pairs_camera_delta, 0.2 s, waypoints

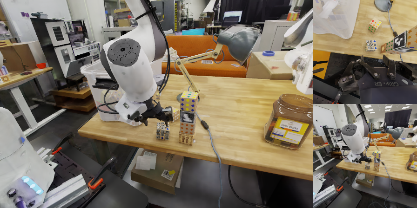R 1 74 601, 20 53 82, 98 -4 -20, 75. Camera 486, -5 -87 -49

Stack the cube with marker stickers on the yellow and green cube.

position x=+6 y=+6 z=+32 rotation rx=-0.7 ry=-0.4 rz=+0.6 grip=+1
